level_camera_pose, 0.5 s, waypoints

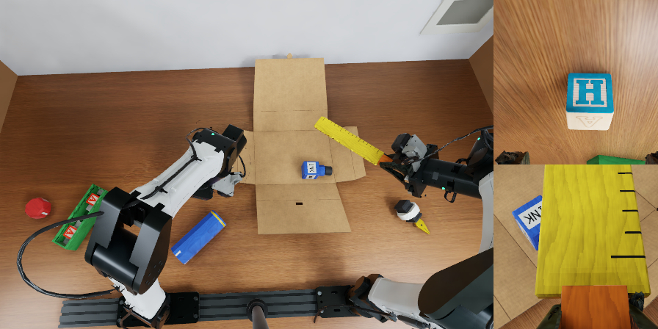R 323 605 246, -61 62 49, 62 -1 78, 20. L -157 721 229, -50 86 4, -8 1 -100, 51. Camera 797, -1 93 37, 100 1 0
R581651311439562549562499578020 L461680307450586504492501400051

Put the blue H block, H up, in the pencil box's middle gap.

R581651311439562550562499578016 L451694307448586502494499400052
